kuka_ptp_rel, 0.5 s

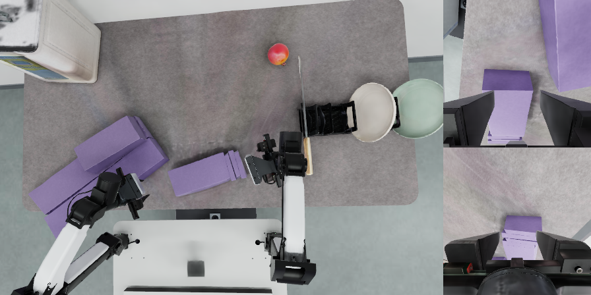R joints -5 93 76 -70 -24 -109, 302 -257 135, 9 40 -91, -96 -21 -19, 59. L joints -27 72 60 -61 13 42, 214 149 140, 14 -34 -93, 94 34 1, 48. Camera 282 -216 1059, 7 10 -99, -3 -99 -10

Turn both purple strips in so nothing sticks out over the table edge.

R: PTP_REL {A1 -3.74, A2 -4.32, A3 -3.43, A4 3.53, A5 0.30, A6 7.04}
R: GRIP(59.6)
L: PTP_REL {A1 16.21, A2 -1.11, A3 4.34, A4 -10.36, A5 4.14, A6 16.07}
L: GRIP(31.6)
